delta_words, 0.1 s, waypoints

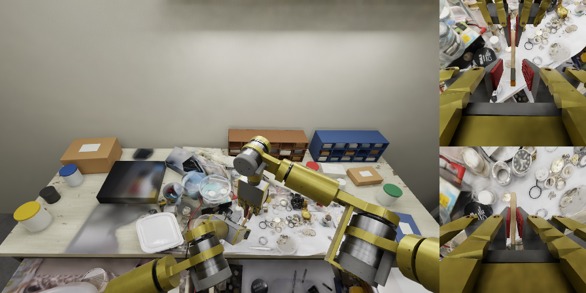R 110 728 437, 0 100 0, 83 0 -55, 9. L 67 698 373, 31 82 48, 84 0 -55, 33. Base. Camera 808, 0 66 75, 100 0 0

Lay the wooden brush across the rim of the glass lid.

R left 5 up 2 tipaway 0 close 3 L right 0 cw 1 open 2 B500500500
